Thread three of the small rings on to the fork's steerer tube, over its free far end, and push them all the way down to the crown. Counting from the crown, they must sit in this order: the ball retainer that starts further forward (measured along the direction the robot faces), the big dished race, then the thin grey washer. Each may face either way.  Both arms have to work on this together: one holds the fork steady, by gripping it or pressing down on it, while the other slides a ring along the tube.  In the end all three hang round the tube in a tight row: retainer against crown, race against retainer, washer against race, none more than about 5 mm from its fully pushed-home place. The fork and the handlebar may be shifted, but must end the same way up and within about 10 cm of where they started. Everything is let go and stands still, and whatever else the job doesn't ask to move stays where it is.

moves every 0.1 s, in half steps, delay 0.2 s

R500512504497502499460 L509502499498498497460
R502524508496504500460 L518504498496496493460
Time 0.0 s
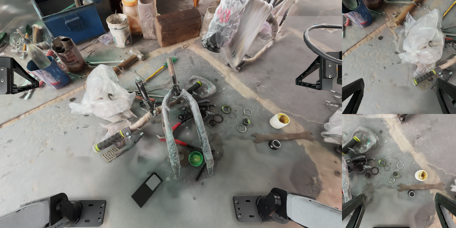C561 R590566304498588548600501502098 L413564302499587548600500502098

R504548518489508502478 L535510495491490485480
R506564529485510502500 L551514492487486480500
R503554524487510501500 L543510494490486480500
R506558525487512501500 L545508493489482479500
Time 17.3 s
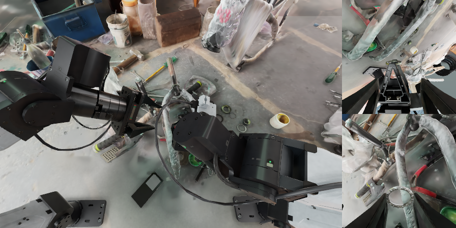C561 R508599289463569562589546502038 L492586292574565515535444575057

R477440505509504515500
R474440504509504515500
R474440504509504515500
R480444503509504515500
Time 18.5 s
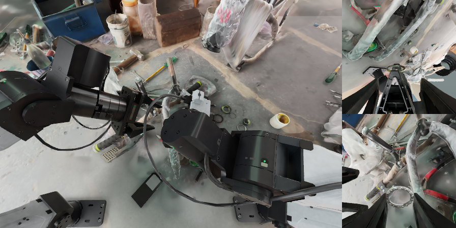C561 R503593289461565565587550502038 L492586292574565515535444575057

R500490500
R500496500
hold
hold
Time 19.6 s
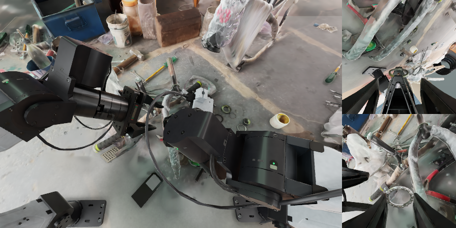C561 R503591289460563567585552502038 L495586292575564515535442574057

L516518499497494502500
L511514503497494502500
L511512503
L513514502
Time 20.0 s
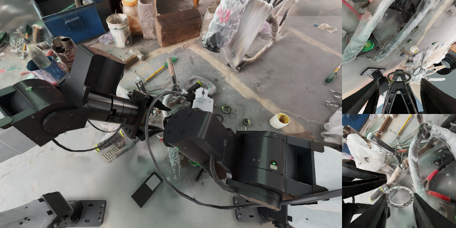C561 R503591289460563567585552502038 L499589291575565515535442574057

L514514501
L510512501
L509512499
L508512502
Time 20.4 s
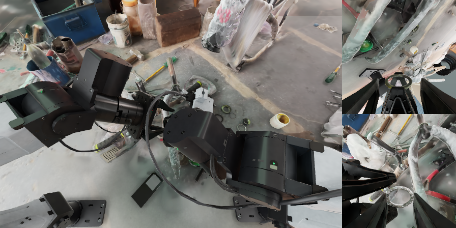C561 R503591289460563567585552502038 L501590291574565515535443574057

L506510501
L503508501
L500504500
hold
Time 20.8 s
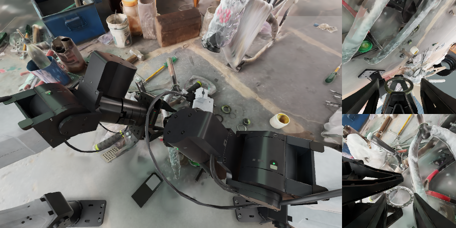C561 R503591289460563567585552502038 L502591291574565516534443574057

hold
hold
hold
L500502500499498498495
L500502500500500500495
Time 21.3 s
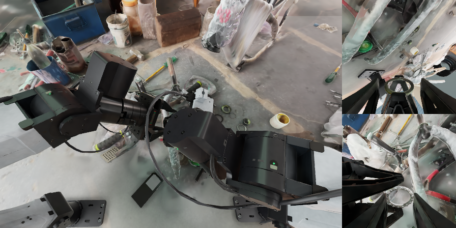C561 R503591289460563567585552502038 L502591291574565516534443575057

L499502498500500500490
L500498500500500500490
L499498498500500500490
L500498500500500500490
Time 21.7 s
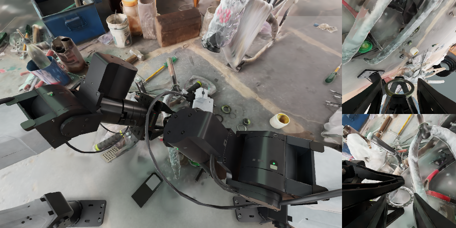C561 R503591289460563566585552503038 L502592291574565516534443575044

L500498500500500500490
L500498500500500500490
L500498500500500500495
L500498500500500500495
